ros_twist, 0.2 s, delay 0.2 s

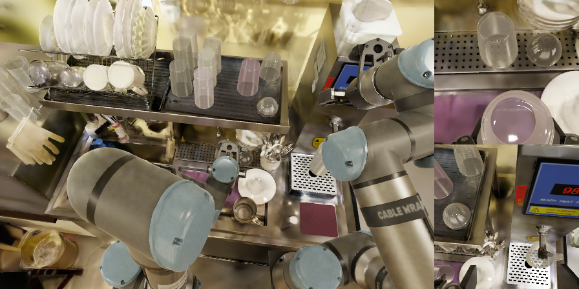R 376 -306 552, 49 0 -87, 0 -100 0, 88. L 360 -22 147, 41 -4 -91, -11 -99 -1, 68. Camera -100 5 1090, 53 1 -85, 4 -100 1

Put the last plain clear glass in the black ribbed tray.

right_twist: {linear: {x: 0.000, y: 0.000, z: 0.000}, angular: {x: 0.00, y: 0.00, z: 0.00}}
right_gripper: {position: 0.088}
left_twist: {linear: {x: -0.012, y: 0.002, z: 0.045}, angular: {x: 0.00, y: 0.00, z: 0.00}}
left_gripper: {position: 0.027}
